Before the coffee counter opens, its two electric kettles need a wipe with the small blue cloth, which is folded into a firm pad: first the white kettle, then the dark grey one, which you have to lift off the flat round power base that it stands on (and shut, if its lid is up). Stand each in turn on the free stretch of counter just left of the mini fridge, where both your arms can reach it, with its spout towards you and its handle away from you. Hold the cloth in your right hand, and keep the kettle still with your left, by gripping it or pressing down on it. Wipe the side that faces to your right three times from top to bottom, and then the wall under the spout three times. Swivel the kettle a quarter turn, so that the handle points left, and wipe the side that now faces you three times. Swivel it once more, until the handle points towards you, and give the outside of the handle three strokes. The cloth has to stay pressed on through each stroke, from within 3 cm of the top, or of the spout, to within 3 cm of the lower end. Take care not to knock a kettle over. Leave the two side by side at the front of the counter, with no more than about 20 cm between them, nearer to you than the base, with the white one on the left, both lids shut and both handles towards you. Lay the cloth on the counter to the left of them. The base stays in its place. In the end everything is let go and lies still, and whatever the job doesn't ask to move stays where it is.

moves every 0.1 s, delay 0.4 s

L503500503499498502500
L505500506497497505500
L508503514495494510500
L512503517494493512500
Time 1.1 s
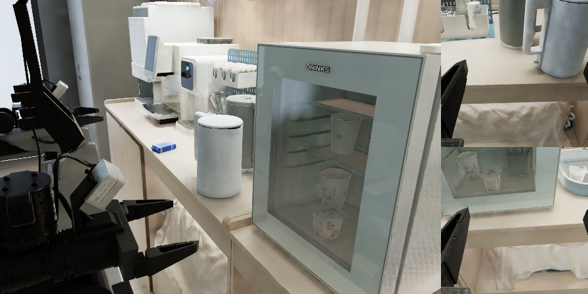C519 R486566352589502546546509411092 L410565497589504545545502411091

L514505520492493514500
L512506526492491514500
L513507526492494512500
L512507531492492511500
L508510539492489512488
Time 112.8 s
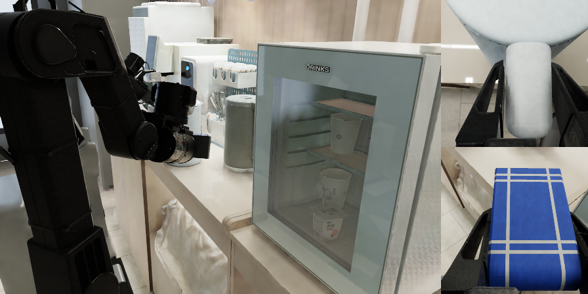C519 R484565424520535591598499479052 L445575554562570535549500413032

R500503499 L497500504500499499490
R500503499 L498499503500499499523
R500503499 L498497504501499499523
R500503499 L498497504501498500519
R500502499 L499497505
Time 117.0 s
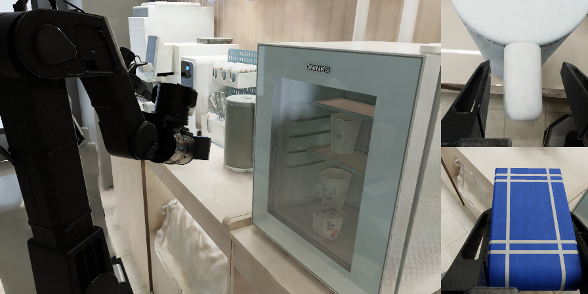C519 R484566423520537591598499479052 L438568562565566538552498414054

L551493473505502497481
L552498470504502497489
L553502469503501496500
L557504466504502495500
L559507464504502495500
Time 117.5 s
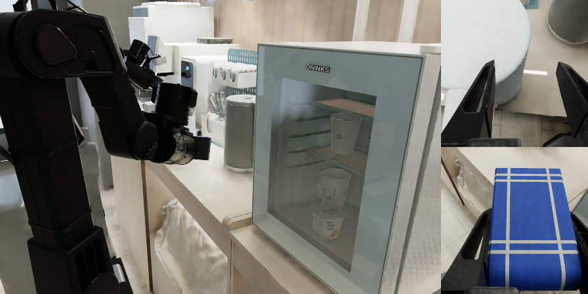C519 R484566423520537591598499479052 L456562553567560544554501416041

L560511461504501495500
L560512461504500494500
L561513462504501493500
L562514465504501492500
L559515474504500491500
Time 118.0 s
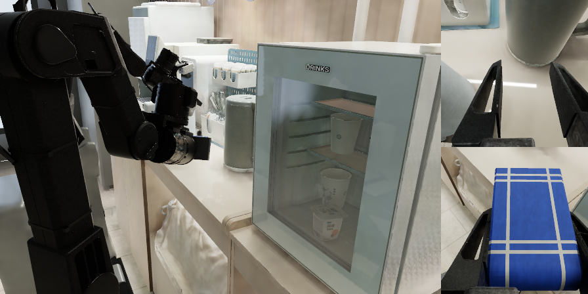C519 R484566423520537591598499479052 L482566537570555546554502416035

L557515480504499491500
L551514492503498491500
L549512499503499491500
L535507505503498492500
L523502507503498493500
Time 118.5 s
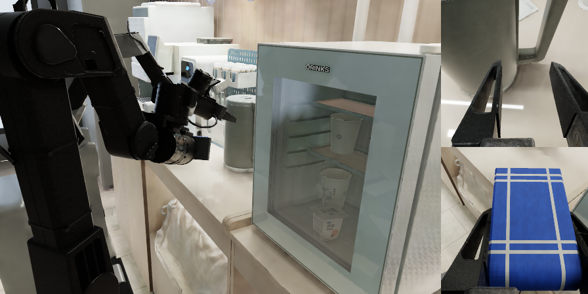C519 R484566423520537591598499479052 L511575521575545548554502416035

L511495506502498495500
L506491504501499496500
L503490503500499497500
L502490503
L501491503
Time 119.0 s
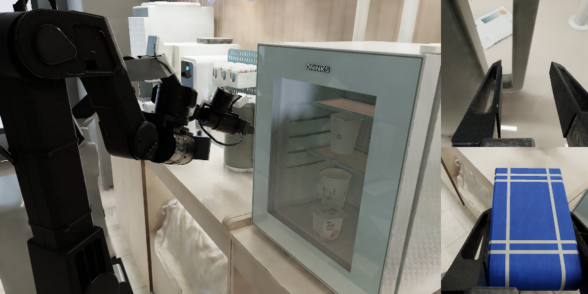C519 R484566423520537591598499479052 L528583520578537551555501416035

L501491503501499497500
L502491503501499497500
L502491503500499497500
L501491503
L501491503
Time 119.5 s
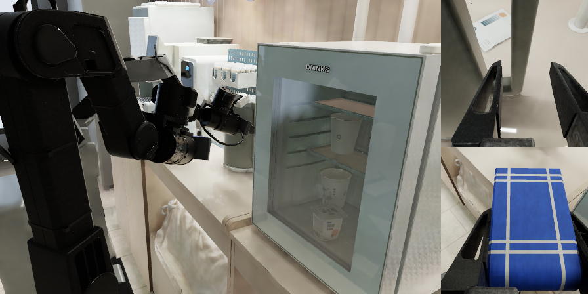C519 R484566423520537591598499479052 L528583520578537551555500416035

L502491503
L502491503501499497500
L501491503
L501491503
L502492503
L502491503
L501491503
L501491503
L502491503
L502491503
L501492503
L501491503
L501491503
L501492503
L502491503
L502491503
L502491503
L502491503
L502491503
L501491503
L501491503
L501493503
L501493503
L501493503
L501493503
L501493503
L501495502
L500497501
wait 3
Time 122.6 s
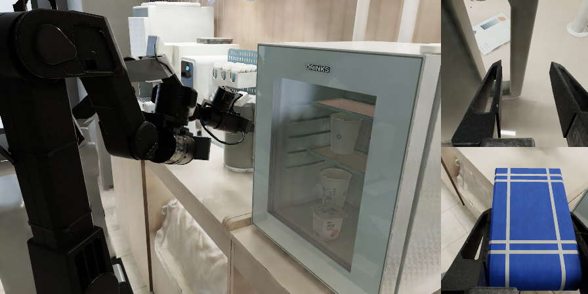C519 R484566423520537591598499479052 L529581520578535551555500416035

hold
L504500505
L508502510500501500500
L511504512
L512510512
L516512510
L518511511
